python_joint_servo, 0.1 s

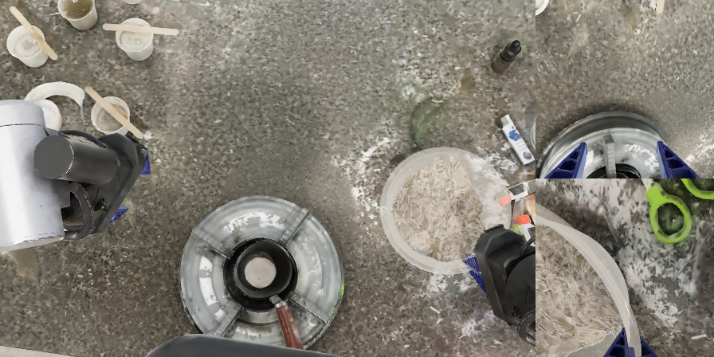R joints -48 -98 72 -128 -65 31 27, 313 -276 81, 35 20 -91, -79 -46 -41, 3. L joints -51 69 -32 -134 76 92 -45, 325 168 187, 23 -11 -97, 87 -42 26, 51. Camera 140 -26 1048, 25 4 -97, 14 -99 0
right.servo_j([-0.837, -1.714, 1.254, -2.240, -1.126, 0.549, 0.464])
right.gripper.move(0.003)
left.servo_j([-0.883, 1.197, -0.564, -2.335, 1.320, 1.602, -0.790])
left.gripper.move(0.051)

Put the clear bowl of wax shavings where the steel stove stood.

right.servo_j([-0.876, -1.646, 1.238, -2.214, -1.143, 0.607, 0.453])
right.gripper.move(0.000)
left.gripper.move(0.052)
